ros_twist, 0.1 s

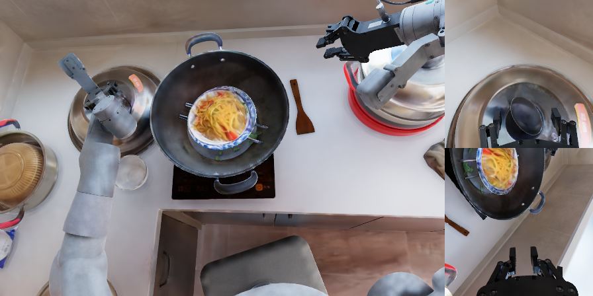R 452 -294 381, 51 55 -66, 47 47 75, 21. L 710 238 143, 75 34 -57, 41 -91 0, 70. Camera 146 -56 874, 36 1 -93, -31 -94 -13

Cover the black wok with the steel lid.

right_twist: {linear: {x: 0.000, y: 0.000, z: 0.000}, angular: {x: 0.00, y: 0.00, z: 0.00}}
right_gripper: {position: 0.021}
left_twist: {linear: {x: 0.010, y: 0.007, z: -0.011}, angular: {x: 0.00, y: 0.00, z: 0.00}}
left_gripper: {position: 0.070}
